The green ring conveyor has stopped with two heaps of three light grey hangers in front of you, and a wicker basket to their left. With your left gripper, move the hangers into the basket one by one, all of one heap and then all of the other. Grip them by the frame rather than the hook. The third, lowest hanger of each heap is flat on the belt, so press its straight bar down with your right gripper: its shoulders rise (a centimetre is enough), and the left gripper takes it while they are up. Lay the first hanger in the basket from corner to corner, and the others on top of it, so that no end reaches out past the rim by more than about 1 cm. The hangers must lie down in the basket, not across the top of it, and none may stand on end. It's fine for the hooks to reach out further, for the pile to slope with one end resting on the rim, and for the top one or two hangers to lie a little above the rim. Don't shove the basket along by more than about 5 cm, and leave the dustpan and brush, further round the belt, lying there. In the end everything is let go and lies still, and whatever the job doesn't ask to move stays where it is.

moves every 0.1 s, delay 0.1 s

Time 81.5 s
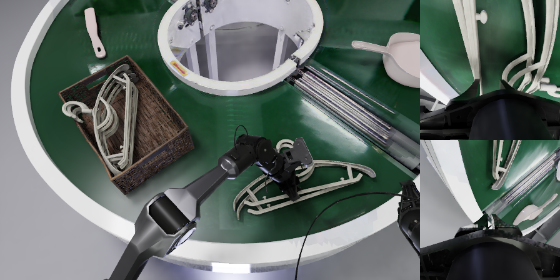C561 R594675300520576562472443578005 L542708325561579496479521596028

L508486489496500495500
L507487491496500495500
L505489493498501496500
L502491496
L500495498
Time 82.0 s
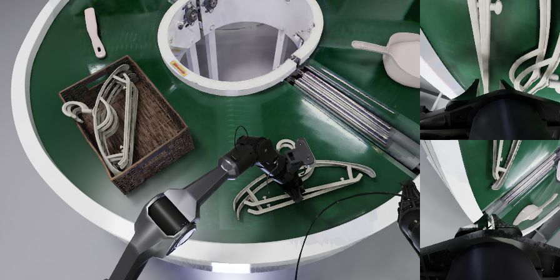C561 R594675300520576562472443578005 L544705323565576494480525595028

hold
hold
hold
L501507497
L502511496
L503513497
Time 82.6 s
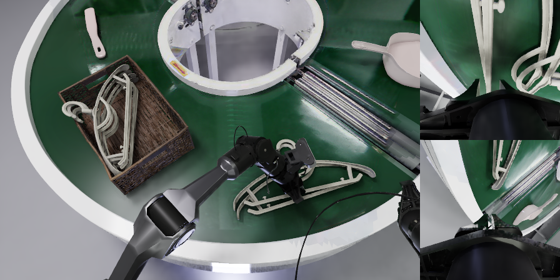C561 R594675300520576562472443578005 L544705322564576493481525595028

L504510499
L504510501
L503510501
L503511501
L502511501
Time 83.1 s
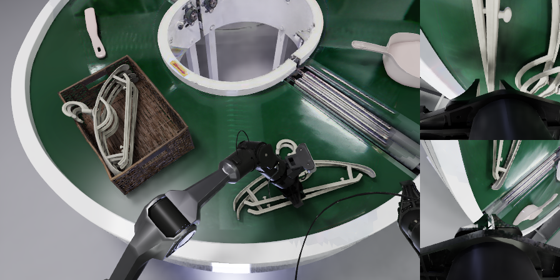C561 R594675300520576562472443578005 L544708320565576492481525595028

L502511501
L502511502
L502509502
L501508502
L501508502
